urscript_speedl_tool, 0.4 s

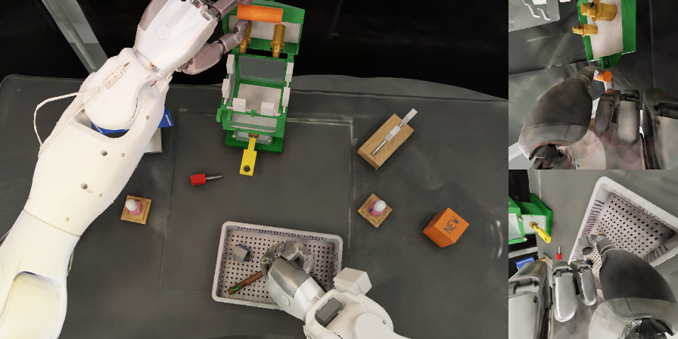R 70 875 118, 14 65 75, 92 20 -34, 26, tips -47 -76 198, -45 -112 198, -25 -77 96, -5 -80 91, 13 -87 82. L -13 572 422, 70 39 59, 7 -87 49, 18, tips -43 82 193, -43 109 194, -25 77 98, -4 79 93, 14 85 83. Camera 950, 0 95 30, 100 0 0

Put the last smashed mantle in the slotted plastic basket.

speedl(in_tool([-0.062, 0.038, -0.026, -0.09, -0.21, -0.03]), a=5) # right
rq_move(226) # right
set_thumb([0.000, 0.000, 0.000]) # right
set_index([0.000, 0.000, 0.000]) # right
set_middle([0.000, 0.000, 0.000]) # right
set_ring([0.000, 0.000, 0.000]) # right
set_little([0.000, 0.000, 0.000]) # right
speedl(in_tool([0.000, 0.000, 0.000, 0.00, 0.00, 0.00]), a=5) # left
rq_move(255) # left
set_thumb([0.000, 0.000, 0.000]) # left
set_index([0.000, 0.000, 0.000]) # left
set_middle([0.000, 0.000, 0.000]) # left
set_ring([0.000, 0.000, 0.000]) # left
set_little([0.000, 0.000, 0.000]) # left
